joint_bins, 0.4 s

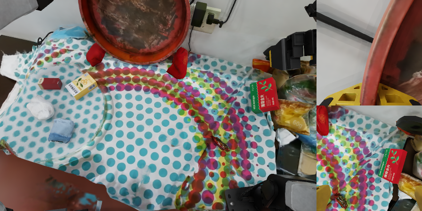R joints -12 72 80 -71 -6 -11, 280 -352 262, 47 1 -88, 2 -100 0, 93. L joints -19 123 113 -5 12 53, 599 66 297, 83 -50 -27, -50 -44 -74, 10. Camera 44 3 563, 43 -11 -90, -11 -99 6

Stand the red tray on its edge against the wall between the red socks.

128 128 128 128 128 128 252 128 127 127 128 128 128 1
